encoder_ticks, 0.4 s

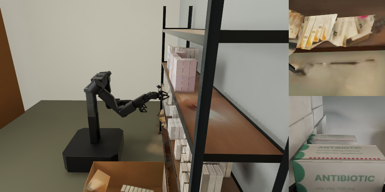R joints -47 0 7 -74 -2 -5 30, 818 -172 219, 100 1 1, 1 -100 1, 76. L joints 5 -8 1 86 0 1 -35, 599 277 -138, 83 11 -55, 4 -99 -13, 99. Torso joints 180. Base. Camera 621 -1938 854, -2 94 -34, 100 2 0
1518,2054,2122,1206,2022,1987,2387,76,2102,1958,2060,3030,2048,2055,1651,99,180,0,0,2048

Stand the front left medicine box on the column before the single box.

1500,2054,2122,1263,2015,1987,2348,71,2102,1958,2060,3030,2048,2055,1651,99,180,0,0,2048
